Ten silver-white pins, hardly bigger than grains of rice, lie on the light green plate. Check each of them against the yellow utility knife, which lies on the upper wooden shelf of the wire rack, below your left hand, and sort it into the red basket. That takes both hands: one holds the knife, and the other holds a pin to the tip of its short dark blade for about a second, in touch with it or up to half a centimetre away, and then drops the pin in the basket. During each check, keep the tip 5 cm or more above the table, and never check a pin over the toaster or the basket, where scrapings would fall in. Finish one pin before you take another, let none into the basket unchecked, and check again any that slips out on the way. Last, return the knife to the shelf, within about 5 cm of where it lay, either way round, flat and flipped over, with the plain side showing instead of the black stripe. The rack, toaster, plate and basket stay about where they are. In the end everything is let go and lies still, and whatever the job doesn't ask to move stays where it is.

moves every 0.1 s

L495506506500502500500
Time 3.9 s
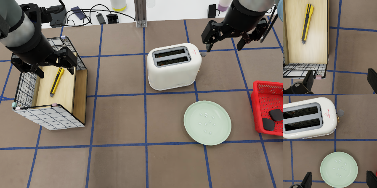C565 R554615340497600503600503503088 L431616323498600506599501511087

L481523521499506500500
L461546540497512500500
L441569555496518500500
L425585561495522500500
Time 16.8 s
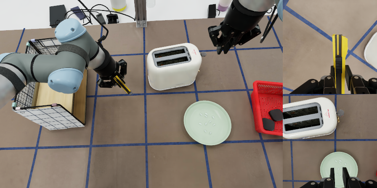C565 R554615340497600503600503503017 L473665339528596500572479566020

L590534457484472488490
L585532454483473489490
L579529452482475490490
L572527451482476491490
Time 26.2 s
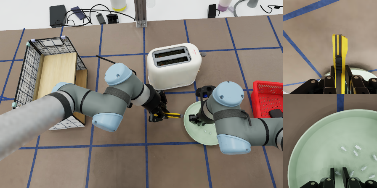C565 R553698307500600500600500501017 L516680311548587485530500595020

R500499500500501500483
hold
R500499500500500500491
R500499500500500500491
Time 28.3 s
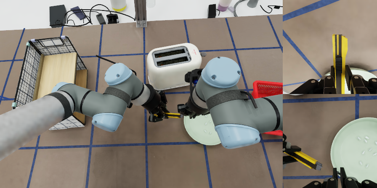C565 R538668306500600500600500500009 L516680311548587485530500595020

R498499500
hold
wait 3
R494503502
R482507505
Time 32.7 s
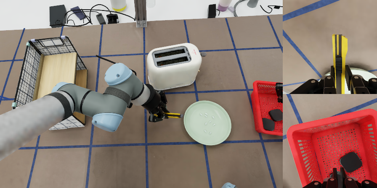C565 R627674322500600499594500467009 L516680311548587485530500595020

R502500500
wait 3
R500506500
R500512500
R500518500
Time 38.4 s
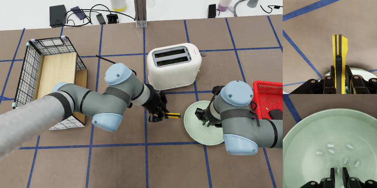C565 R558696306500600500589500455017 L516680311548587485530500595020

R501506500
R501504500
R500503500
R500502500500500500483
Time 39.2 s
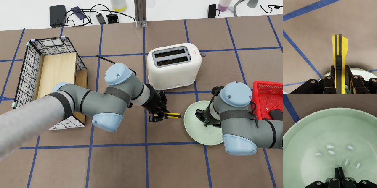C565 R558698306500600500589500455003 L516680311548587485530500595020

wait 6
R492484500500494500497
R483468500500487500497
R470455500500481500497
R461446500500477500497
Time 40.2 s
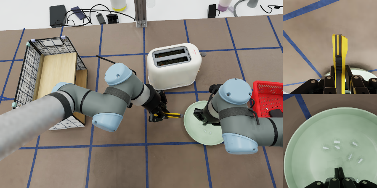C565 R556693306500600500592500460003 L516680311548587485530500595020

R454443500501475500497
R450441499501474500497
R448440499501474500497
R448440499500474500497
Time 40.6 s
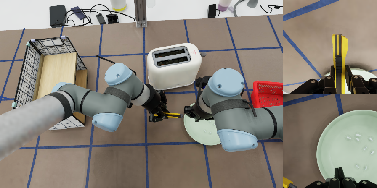C565 R543678306500600500599500483003 L516680311548587485530500595020

R460454499500480500497
R473468499500486500497
R484482499500492500497
R492491500500496500497
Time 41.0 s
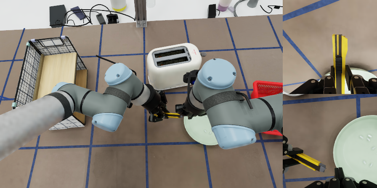C565 R536669306500600500600500496003 L516680311548587485530500595020

R496496500
R498498501
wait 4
R496502501500499500497
R488505503500497500497
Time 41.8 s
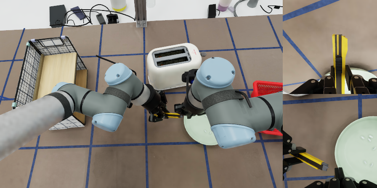C565 R535668306500600500600500498003 L516680311548587485530500595020

R484507504500496500497
R486505504500497500497
R490504503
R494502502
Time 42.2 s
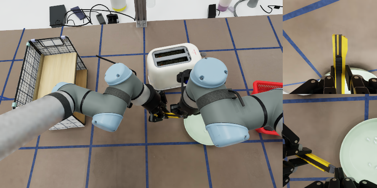C565 R531669307500600500600500501003 L516680311548587485530500595020

R497501501
hold
hold
hold
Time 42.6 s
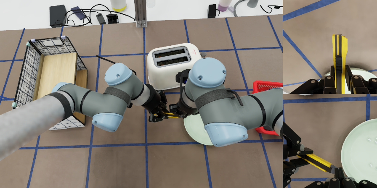C565 R531670307500600500600500501003 L516680311548587485530500595020

hold
hold
hold
hold
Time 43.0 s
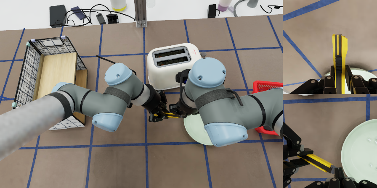C565 R531670307500600500600500501003 L516680311548587485530500595020

hold
hold
hold
hold
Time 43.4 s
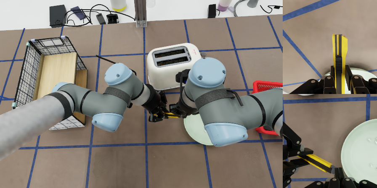C565 R531670307500600500600500501003 L516680311548587485530500595020

R506501504
R521502513500502500497
R545503526500505500497
R574504538500509500497
R604505547500512500497
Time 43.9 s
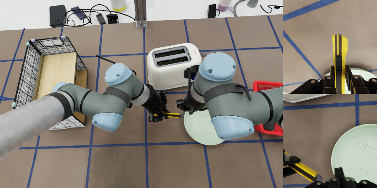C565 R540670313500600500600500497003 L516680311548587485530500595020

R632506549500515500497
R609505537500512500497
R624505531500513500497
R635505522500514500497
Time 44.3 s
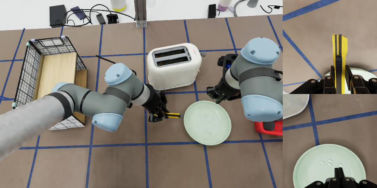C565 R569672323500600499599500486003 L516680311548587485530500595020

R609504514500511500497
R621504506500512500497
R624504497500513500497
R626504490501513500497
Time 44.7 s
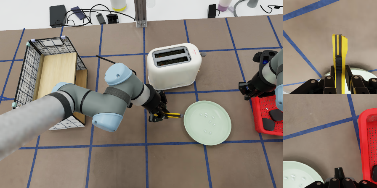C565 R595673326500600499597500477003 L516680311548587485530500595020

R616504485501512500497
R591503485501509500497
R561502488500506500497
R535501492500504500497
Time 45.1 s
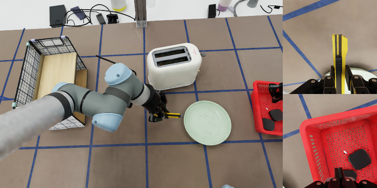C565 R622674322500600500595500468003 L516680311548587485530500595020

R518500496
R508500498
R504500499
hold
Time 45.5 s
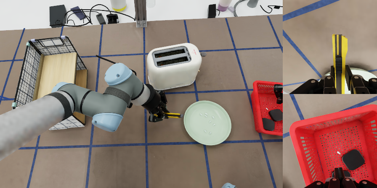C565 R625674321500600500594500466003 L516680311548587485530500595020

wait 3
R500506500
R500512500
R500517500
R499522500
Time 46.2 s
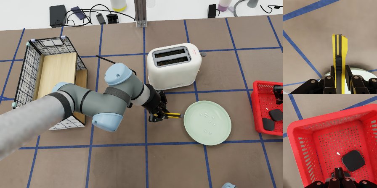C565 R625676321500600500594500466003 L516680311548587485530500595020

R499523500
R499524500
R499525500
R499525500
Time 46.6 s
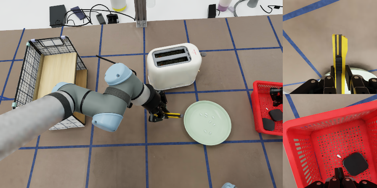C565 R625681321500600500594500466003 L516680311548587485530500595020

R499520500
R499520500500499500514
R499520500500499500514
R493495498500491500514
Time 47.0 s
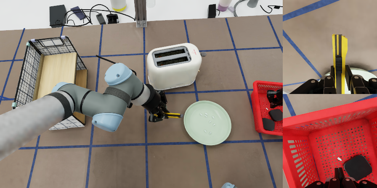C565 R625686321500600500594500467008 L516680311548587485530500595020

R487470496500484500514
R481446495500476500500
R477428495500472500500
R482441496500477500500
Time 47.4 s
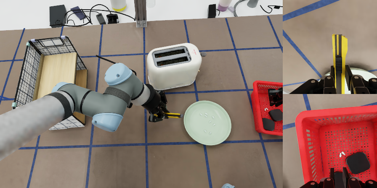C565 R622676321500600500598500483017 L516680311548587485530500595020

R487457497500484500500
R492475498500491500500
R495487499500495500500
R497493499
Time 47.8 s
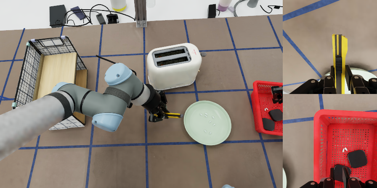C565 R619668320500600499600500493017 L516680311548587485530500595020

R498497500
R499498500
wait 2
R487505501501496500500
R454519501500485500500
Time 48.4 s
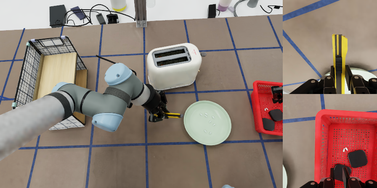C565 R619668320500600499600500494017 L516680311548587485530500595020

R411539495500472500500
R371556483500458500500
R388550482500464500500
R377554468500459500500
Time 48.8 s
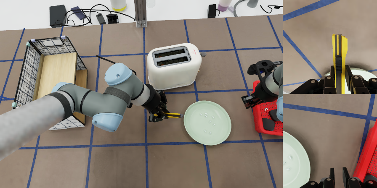C565 R594679318500600500598500522017 L516680311548587485530500595020

R411539472500470500500
R410539463500468500500
R426532464500473500500
R446524472500480500500
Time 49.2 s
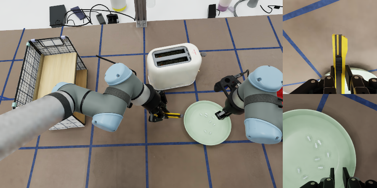C565 R572688311500600500588500547017 L516680311548587485530500595020

R465516480500487500500
R481509488500493500500
R491505494500496500500
R496503497
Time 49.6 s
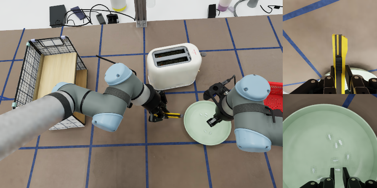C565 R566691307500600500584500554017 L516680311548587485530500595020

R498502498
R499501499
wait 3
R498506502
R496510506
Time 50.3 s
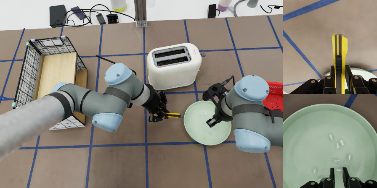C565 R565691307500600500584500555017 L516680311548587485530500595020

R494514509
R494513509
R495513508
R497513505
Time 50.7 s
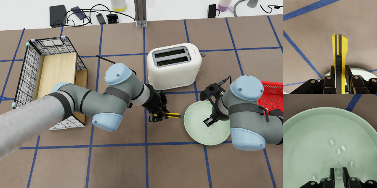C565 R564694309500600500584500555017 L516680311548587485530500595020

R498512503
R499511502
R500508501
R500506500
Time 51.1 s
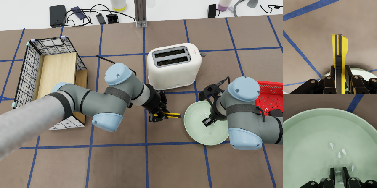C565 R564697309500600500584500555017 L516680311548587485530500595020

R500504500
R500502500
R500501500500501500483
R500501500500501500483
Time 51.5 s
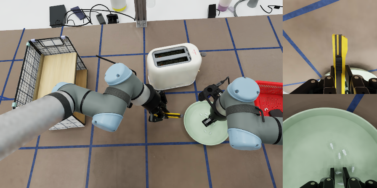C565 R564698309500600500584500555017 L516680311548587485530500595020

R500501500500500500483
hold
R500500500500500500491
R500500500500500500491
R500500500500500500491
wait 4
R489484499500507500491
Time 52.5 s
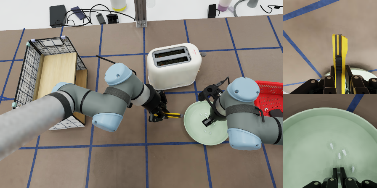C565 R563698309500600500584500554009 L516680311548587485530500595020

R478467498500513500491
R464453497500519500491
R453445497500523500491
R446441495500525500491
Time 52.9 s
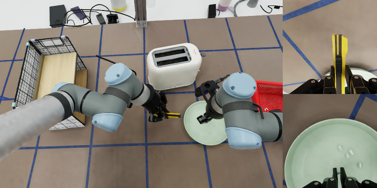C565 R556688309500600500590500543009 L516680311548587485530500595020

R441440495500526500491
R439439494500527500491
R438439494500527500491
R453453495500520500491
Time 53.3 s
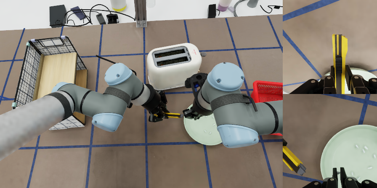C565 R542674307500600500598501522009 L516680311548587485530500595020

R468468497500514500491
R482481498500508500491
R491490499500504500491
R496495500
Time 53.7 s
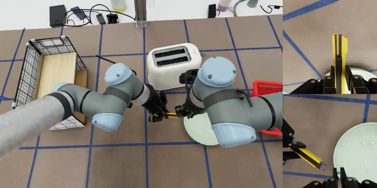C565 R536669307500600499599500513009 L516680311548587485530500595020

R498497500
R499498500
hold
hold
R496500502501504500491
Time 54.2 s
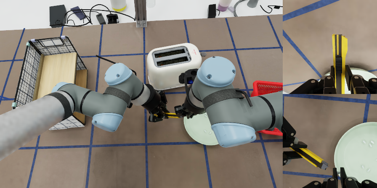C565 R535668307500600499599500512009 L516680311548587485530500595020

R487504505501510500491
R483506506500513500491
R485506505500512500491
R489505504500508500491
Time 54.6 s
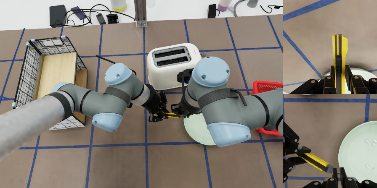C565 R532669308500600500600500504009 L516680311548587485530500595020

R494503502500505500491
R497502502
R498502501
hold
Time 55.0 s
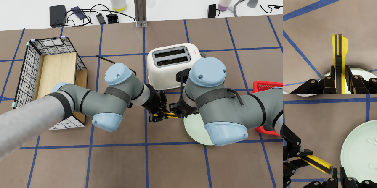C565 R531669308500600500600500501009 L516680311548587485530500595020

hold
hold
hold
hold
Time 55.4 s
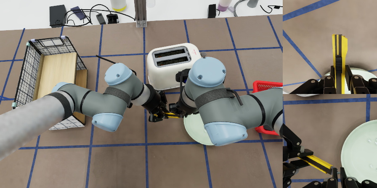C565 R531670308500600500600500501009 L516680311548587485530500595020

hold
hold
hold
hold
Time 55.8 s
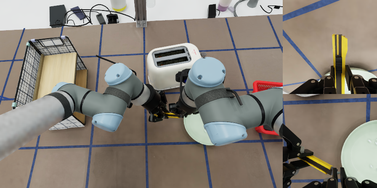C565 R531670308500600500600500501009 L516680311548587485530500595020

hold
R506500503
R522501512500502500491
R546502525500505500491
R575503538500509500491
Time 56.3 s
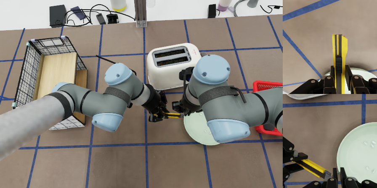C565 R536670311500600500600500499009 L516680311548587485530500595020

R605505546500512500491
R632506548500515500491
R609505536500512500491
R624505530500513500491
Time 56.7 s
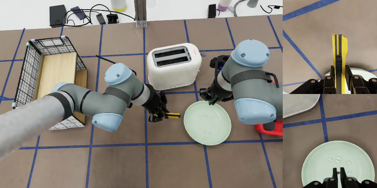C565 R562671322500600500599500488009 L516680311548587485530500595020

R635505520500514500491
R609504513500511500491
R621504505500512500491
R623504496500513500491
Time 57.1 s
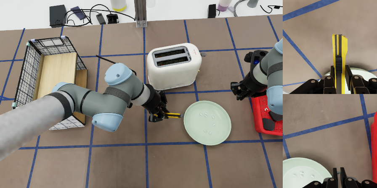C565 R591673326500600500598500478009 L516680311548587485530500595020

R625504489500513500491
R615503484500512500491
R591503484500509500491
R560502487500506500491
